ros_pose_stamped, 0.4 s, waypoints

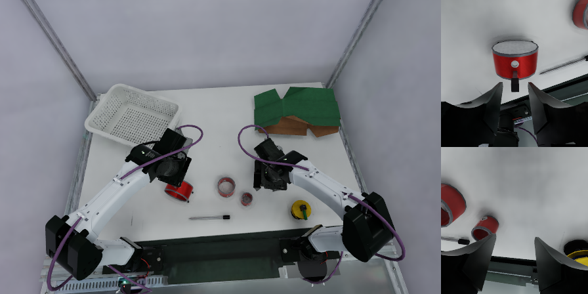R 217 -175 71, 24 5 -97, -10 -99 -8, 62. L 237 150 152, 31 -15 -94, -42 -91 0, 43. Camera -85 13 959, 48 -3 -88, -6 -100 0
right_pose: {position: {x: 0.2173, y: -0.1749, z: 0.0713}, orientation: {x: -0.991, y: 0.053, z: -0.120, w: 0.033}}
right_gripper: {position: 0.0620}
left_pose: {position: {x: 0.2375, y: 0.1500, z: 0.1519}, orientation: {x: 0.961, y: -0.213, z: 0.170, w: 0.040}}
left_gripper: {position: 0.0428}

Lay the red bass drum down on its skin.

right_pose: {position: {x: 0.2654, y: -0.2079, z: 0.0813}, orientation: {x: -0.963, y: 0.104, z: -0.227, w: 0.103}}
right_gripper: {position: 0.0568}
left_pose: {position: {x: 0.2376, y: 0.1520, z: 0.1439}, orientation: {x: 0.963, y: -0.205, z: 0.170, w: 0.041}}
left_gripper: {position: 0.0413}
